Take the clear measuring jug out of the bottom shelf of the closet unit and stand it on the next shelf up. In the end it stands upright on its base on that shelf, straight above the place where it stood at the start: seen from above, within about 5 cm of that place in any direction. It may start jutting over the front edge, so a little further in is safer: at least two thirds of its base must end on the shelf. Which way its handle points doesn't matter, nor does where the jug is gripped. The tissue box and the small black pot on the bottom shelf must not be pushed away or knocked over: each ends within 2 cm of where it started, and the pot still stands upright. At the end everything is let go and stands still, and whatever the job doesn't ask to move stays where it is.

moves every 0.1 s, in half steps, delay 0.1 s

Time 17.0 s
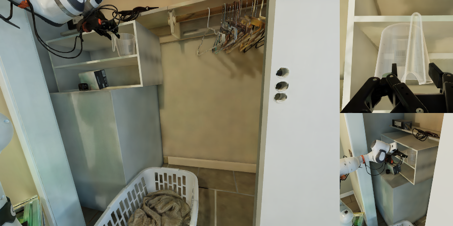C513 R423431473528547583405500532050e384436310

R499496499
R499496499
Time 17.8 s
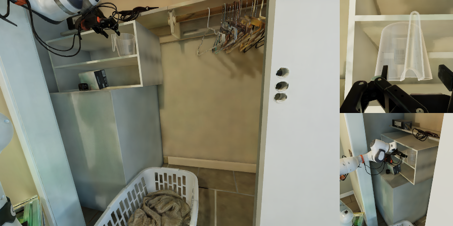C513 R422428469527548584405499532084e384436306

R465496392
R475504411
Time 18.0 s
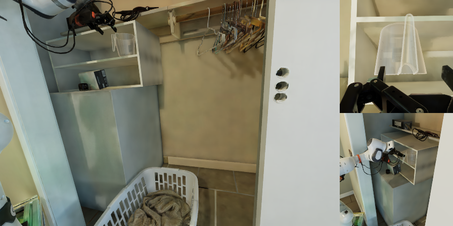C513 R418426463526548584405498530083e384437300

R484510433
R493514457501506496500
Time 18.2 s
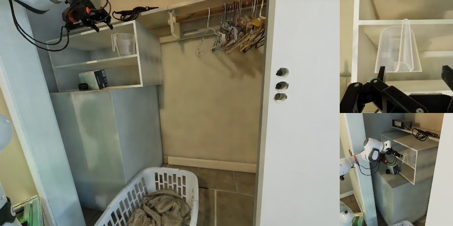C513 R417425458525548584404498529083e384438295

R500516473501506496500
R503516481501508496500
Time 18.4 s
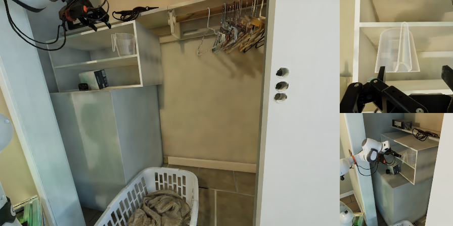C513 R416426456524548584404498529083e384438293

R505512486501508496500
R505508486501508496500
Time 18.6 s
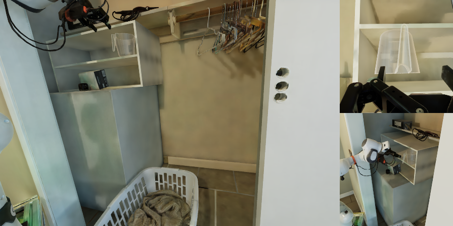C513 R416426456525548584404499529083e384438293

R505506486501508496500
R502506486503506497500
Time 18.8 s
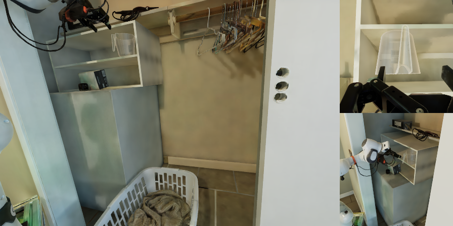C513 R416427456526548584405499530083e384438293

R501504487
R499500492
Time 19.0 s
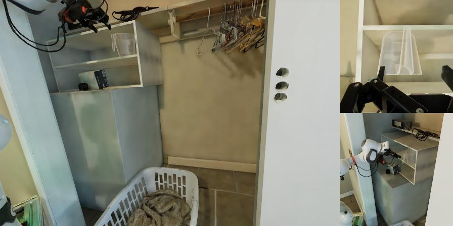C513 R416427455528548583405500532083e383439292

R501498496
hold
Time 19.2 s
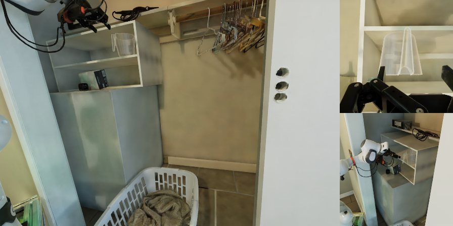C513 R416427454528547584405500532083e383439291

hold
R502500504
